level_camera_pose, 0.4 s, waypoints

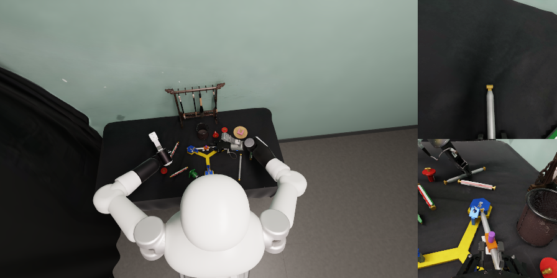R -2 1196 528, -91 38 16, 16 -1 99, 20. L -336 1251 498, -27 87 42, 85 0 53, 27. Camera 1267, -2 90 44, 100 2 0
R499799382409538516516499599020 L416813374473587542585500553027

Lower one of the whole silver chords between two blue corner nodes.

R499798382409537516517498599020 L416813374473587542585500553028
